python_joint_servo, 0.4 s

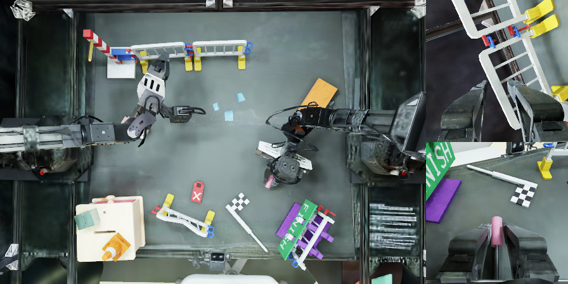R joints -18 16 49 80 61 -152, -90 -149 34, -80 32 -51, 37 93 0, 13. L joints 8 1 44 90 53 -28, 229 134 138, 85 -31 -43, -32 34 -88, 22. Camera 8 -8 853, 2 3 -100, 0 -100 -3
right.servo_j([-0.322, 0.284, 0.860, 1.404, 1.062, -2.661])
right.gripper.move(0.013)
left.servo_j([0.135, 0.025, 0.763, 1.575, 0.916, -0.489])
left.gripper.move(0.022)

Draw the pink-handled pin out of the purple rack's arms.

right.servo_j([-0.328, 0.316, 0.862, 1.424, 1.054, -2.698])
right.gripper.move(0.000)
